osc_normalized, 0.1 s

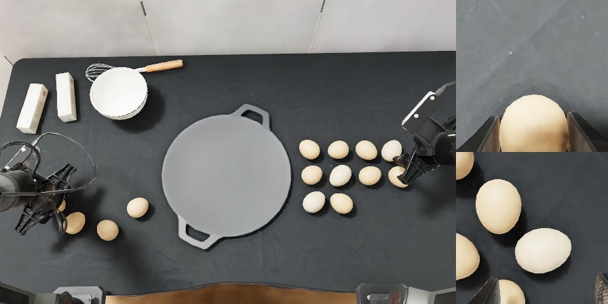R 321 -377 89, 39 14 -91, 70 -69 19, 56. L 233 392 26, 14 23 -96, 85 -53 -1, 41. Camera -2 -8 866, 38 2 -92, -1 -100 -2

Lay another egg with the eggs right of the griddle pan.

[0.000, -0.004, -0.001, 0.000, 0.000, 0.000, -0.14, -0.002, -0.003, 0.038, -0.004, 0.008, -0.005, 0.32]
